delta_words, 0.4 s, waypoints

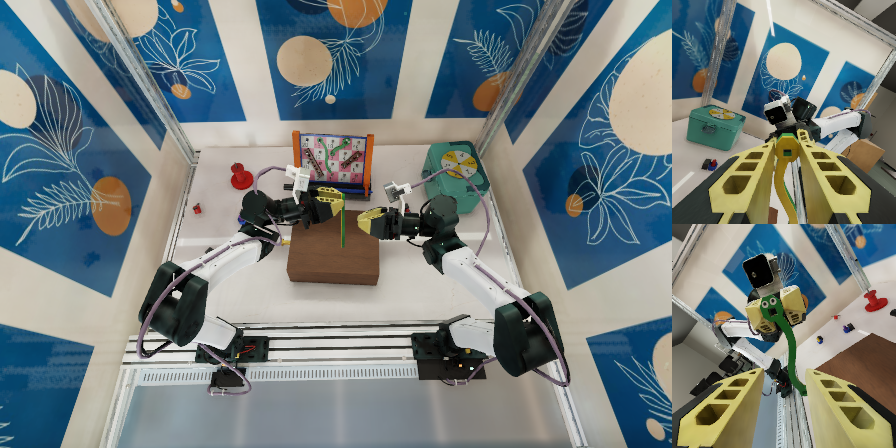R 57 672 391, -100 -2 6, 3 69 72, 39. L 2 623 421, 98 -19 9, 0 -41 -91, 23. Camera 973, -1 87 50, 100 1 0

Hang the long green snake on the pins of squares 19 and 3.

R tipaway 0 close 1 L left 3 up 16 near 7 tipaway 3 tipright 2 close 23
